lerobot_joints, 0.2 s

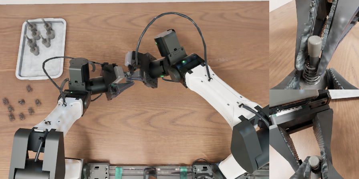R joints 31 102 75 -27 -43 -41, 320 68 176, 3 80 -59, 100 -6 -2, 15. L joints -5 88 37 13 61 33, 317 77 146, 31 -90 -32, -94 -33 2, 26. Camera 28 39 888, 32 2 -95, 0 -100 -2
{"right_j1.pos": 30.7, "right_j2.pos": 102.3, "right_j3.pos": 75.2, "right_j4.pos": -26.8, "right_j5.pos": -43.1, "right_j6.pos": -40.9, "right_grip.pos": 15, "left_j1.pos": -5.3, "left_j2.pos": 87.5, "left_j3.pos": 36.6, "left_j4.pos": 12.5, "left_j5.pos": 60.7, "left_j6.pos": 33.3, "left_grip.pos": 27}

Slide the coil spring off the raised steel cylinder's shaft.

{"right_j1.pos": 30.5, "right_j2.pos": 102.0, "right_j3.pos": 76.5, "right_j4.pos": -28.4, "right_j5.pos": -43.2, "right_j6.pos": -41.2, "right_grip.pos": 7, "left_j1.pos": -5.0, "left_j2.pos": 88.0, "left_j3.pos": 36.6, "left_j4.pos": 12.7, "left_j5.pos": 60.7, "left_j6.pos": 33.9, "left_grip.pos": 0}
